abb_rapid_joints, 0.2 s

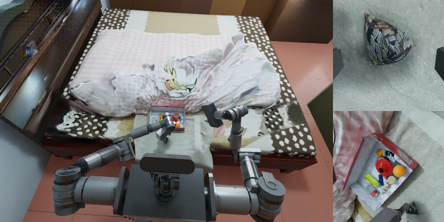R joints 147 -79 -100 -100 34 117 82, 542 -226 272, 51 26 -82, -66 -49 -57, 80. L joints -129 -109 156 -68 -29 100 -116, 462 20 52, 0 -1 -100, 73 -69 0, 66. Camera -112 5 1263, 56 2 -83, 6 -100 2
T_ROB_R: MoveAbsJ [147.2,-78.8,-100.4,-99.8,33.7,117.1,82.0], vmax, fine, tool0;
T_ROB_R: g_MoveTo 79.8;
T_ROB_L: MoveAbsJ [-129.3,-108.5,155.7,-68.4,-28.9,100.2,-115.8], vmax, fine, tool0;
T_ROB_L: g_MoveTo 65.8;

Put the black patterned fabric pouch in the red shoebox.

T_ROB_R: MoveAbsJ [147.0,-78.8,-100.7,-99.9,33.6,116.9,81.7], vmax, fine, tool0;
T_ROB_L: MoveAbsJ [-127.7,-109.0,155.0,-67.3,-26.7,99.4,-114.5], vmax, fine, tool0;
T_ROB_L: g_MoveTo 65.9;
